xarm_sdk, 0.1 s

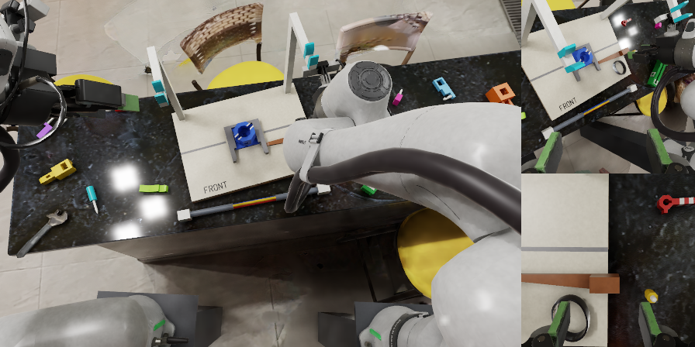R 482 -110 99, 24 11 -96, 31 -95 -3, 61. L 344 239 422, 32 -53 -78, -12 -85 52, 73. Camera 75 5 917, 32 2 -95, 4 -100 -1
right.set_servo_cartesian([481.5, -110.2, 99.3, -178.4, -15.3, 17.5])
right.set_gripper_position(609)
left.set_servo_cartesian([344.0, 238.9, 421.6, 146.4, -19.6, 4.7])
left.set_gripper_position(722)

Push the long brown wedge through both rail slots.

right.set_servo_cartesian([487.9, -107.8, 78.3, -179.2, -15.1, 17.7])
right.set_gripper_position(606)
left.set_servo_cartesian([344.0, 239.0, 421.4, 146.4, -19.6, 4.7])
left.set_gripper_position(723)
